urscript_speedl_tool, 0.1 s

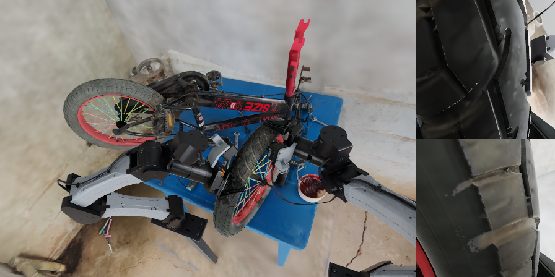R 73 565 420, -80 2 60, 21 -93 31, 67. L -30 584 278, 77 64 -6, 39 -54 -75, 59. Camera 960, -14 79 59, 98 18 0

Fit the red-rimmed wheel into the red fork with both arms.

speedl(in_tool([-0.004, -0.016, 0.005, 0.05, 0.00, 0.02]), a=5) # right
rq_move(187) # right
speedl(in_tool([-0.003, 0.003, 0.001, 0.00, 0.00, 0.00]), a=5) # left
rq_move(204) # left
